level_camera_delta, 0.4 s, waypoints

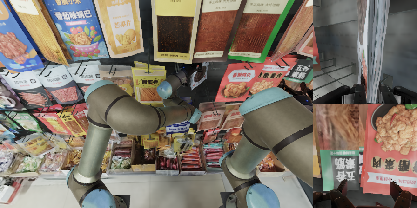R 609 511 562, 27 -3 96, -96 -1 27, 77. L 220 508 779, 66 -10 75, -75 0 66, 17. Camera 1718, -3 75 66, 100 3 0

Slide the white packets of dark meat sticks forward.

R500500500500500500499 L500498499501500500483
